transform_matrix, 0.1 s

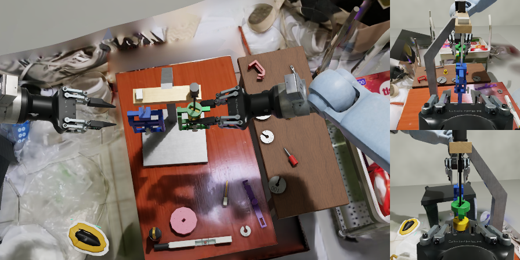R 473 -38 280, 7 96 -28, 100 -7 -2, 27. L 486 134 308, -5 -87 -50, -100 6 0, 38. Camera 108 6 1352, 30 -4 -95, -13 -99 0
right matrix: 0.039 0.997 0.065 0.473 0.277 -0.073 0.958 -0.038 0.960 -0.019 -0.279 0.280; gripper: 0.027
left matrix: -0.025 -0.998 -0.051 0.486 -0.495 0.056 -0.867 0.134 0.868 0.003 -0.496 0.308; gripper: 0.038

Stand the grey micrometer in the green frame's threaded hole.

right matrix: 0.038 0.997 0.065 0.472 0.277 -0.073 0.958 -0.038 0.960 -0.018 -0.279 0.274; gripper: 0.000
left matrix: -0.025 -0.998 -0.050 0.485 -0.496 0.056 -0.866 0.134 0.868 0.003 -0.497 0.308
